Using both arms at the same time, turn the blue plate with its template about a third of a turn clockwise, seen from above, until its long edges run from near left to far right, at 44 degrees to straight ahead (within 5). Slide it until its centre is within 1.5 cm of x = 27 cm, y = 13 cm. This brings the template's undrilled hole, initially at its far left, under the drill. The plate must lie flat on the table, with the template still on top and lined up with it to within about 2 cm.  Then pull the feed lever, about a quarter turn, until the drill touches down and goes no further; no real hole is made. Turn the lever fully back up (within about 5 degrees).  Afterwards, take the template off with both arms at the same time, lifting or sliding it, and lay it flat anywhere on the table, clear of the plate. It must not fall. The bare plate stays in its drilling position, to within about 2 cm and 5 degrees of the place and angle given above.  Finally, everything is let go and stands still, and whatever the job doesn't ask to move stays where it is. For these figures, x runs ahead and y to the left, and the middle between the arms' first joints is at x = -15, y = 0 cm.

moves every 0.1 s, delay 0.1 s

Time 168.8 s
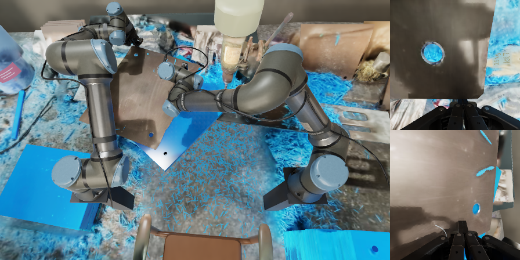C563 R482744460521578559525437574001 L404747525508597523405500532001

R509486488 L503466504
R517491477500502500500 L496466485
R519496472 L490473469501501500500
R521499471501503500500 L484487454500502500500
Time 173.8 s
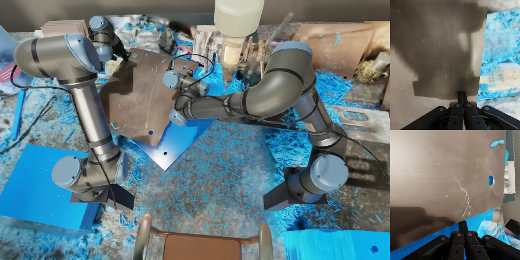C563 R489744449522577560526437573001 L391745494508597523406500534001

R497500507 L495500500
R497500507500498501500 L494501500500498500500
R497500507 L494501500
R496499507500498500500 L494501499500497500500
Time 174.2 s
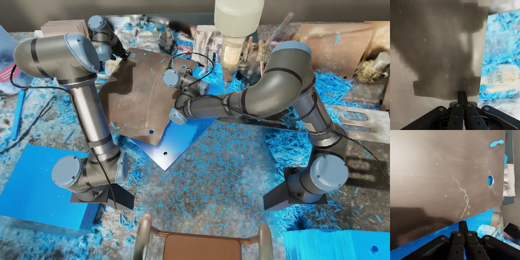C563 R488744451521577560525437573001 L390745494508597523405500532001

R496499508500498500500 L494501499
R496500508500497500500 L494502499499497500500
R496500508 L494501499
R495500508500498500500 L494501499500497500500
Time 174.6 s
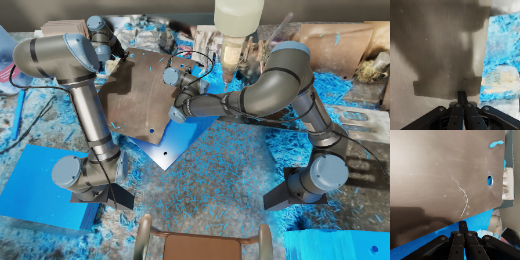C563 R486744454519577561522437574001 L388745494507597523404500529001

R495499508 L493501500
R496500508500498500500 L493501500500498500500
R496500508500498501500 L493500499499498500500
R496500508500497501500 L494500499
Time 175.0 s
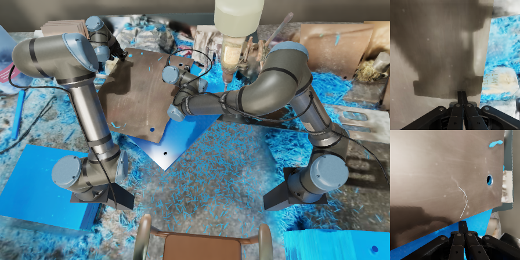C563 R485744457518577561521436574001 L386746494507597523404500527001

R495499508 L494501499500497500500
R496500507500498500500 L494500500
R496500507 L494501500500497500500
R496500507499498500500 L494500499
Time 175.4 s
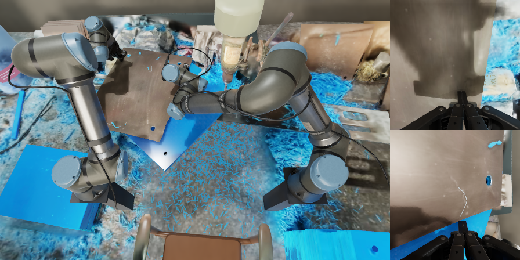C563 R483744459516577561519436575001 L384746494506597524403500525001

R495499508500498500500 L494501499500498501500
R496500507500497500500 L493500499500498501500
R497500505 L495500500
R497500505 L496500499
